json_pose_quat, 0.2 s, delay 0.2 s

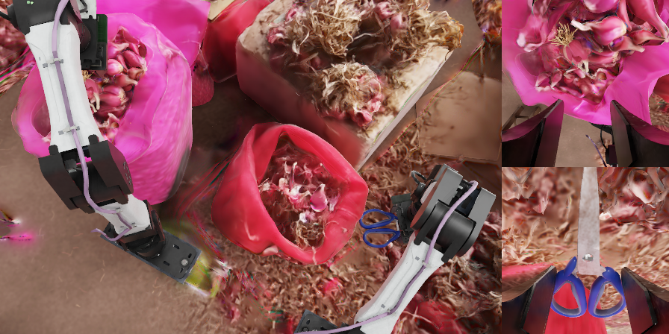R 369 -258 106, 7 -12 -99, -80 -60 2, 71. L 208 452 557, 24 24 -94, 49 -87 -9, 49. Camera -68 -54 1385, 29 16 -94, 48 -88 0
{"right": {"position": [0.369, -0.258, 0.106], "rotation": [0.037, 0.893, -0.446, 0.057], "gripper": 0.071}, "left": {"position": [0.208, 0.452, 0.557], "rotation": [0.086, -0.955, -0.244, -0.147], "gripper": 0.049}}

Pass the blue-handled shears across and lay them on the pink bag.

{"right": {"position": [0.386, -0.266, 0.194], "rotation": [-0.084, 0.842, -0.518, 0.122], "gripper": 0.031}, "left": {"position": [0.239, 0.405, 0.572], "rotation": [0.010, -0.915, -0.304, -0.266]}}
